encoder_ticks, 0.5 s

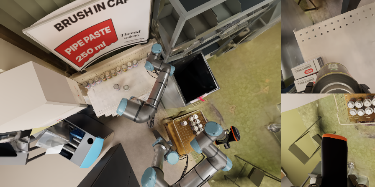R joints 110 -112 97 -92 -135 26, 363 -174 519, 45 -59 -67, 35 81 -48, 40. L joints 130 -100 109 -99 -94 -29, 249 603 264, 5 -5 -100, -93 36 -6, 66. Camera -73 251 1365, 6 14 -99, 90 -44 -1
3305,769,3149,1001,509,2343,40,3524,911,3285,917,976,1718,66

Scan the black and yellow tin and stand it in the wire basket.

3305,769,3149,1001,509,2343,0,3341,926,3245,903,821,1406,26
